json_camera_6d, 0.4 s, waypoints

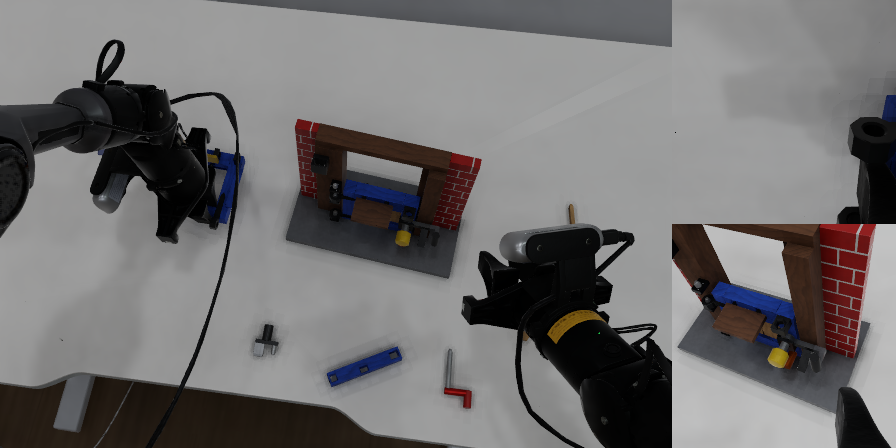R 169 39 741, -27 -44 86, 96 -11 24, 27. L -168 -18 923, 18 42 89, 21 -90 38, 14. Camera 886, 0 -40 -92
{"right": {"position": [0.169, 0.039, 0.741], "rotation": [0.007, -0.891, -0.453, 0.964, -0.114, 0.240], "gripper": 0.027}, "left": {"position": [-0.168, -0.018, 0.923], "rotation": [-0.962, -0.119, 0.245, 0.209, -0.900, 0.383], "gripper": 0.014}}

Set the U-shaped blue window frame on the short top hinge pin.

{"right": {"position": [0.095, 0.062, 0.732], "rotation": [0.287, -0.918, -0.272, 0.856, 0.119, 0.502], "gripper": 0.027}, "left": {"position": [-0.161, -0.020, 0.890], "rotation": [-0.895, -0.284, 0.344, 0.400, -0.852, 0.337], "gripper": 0.001}}
